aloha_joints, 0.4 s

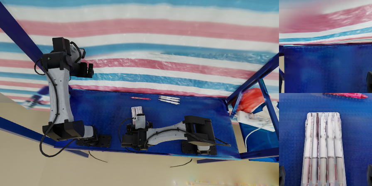R joints 93 110 67 -40 48 80, 106 49 55, 74 12 -66, 17 -98 1, 98. L joints 13 78 99 -84 7 12, 277 352 303, 47 -2 -88, -1 -100 1, 98. Camera -161 44 924, 48 2 -88, 7 -100 2
[0.231, 1.354, 1.728, -1.468, 0.126, 0.206, 1.00, 1.624, 1.912, 1.170, -0.705, 0.839, 1.391, 1.00]

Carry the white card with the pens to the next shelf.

[0.231, 1.354, 1.728, -1.468, 0.126, 0.206, 1.00, 1.524, 1.989, 1.078, -0.434, 0.825, 1.220, 1.00]
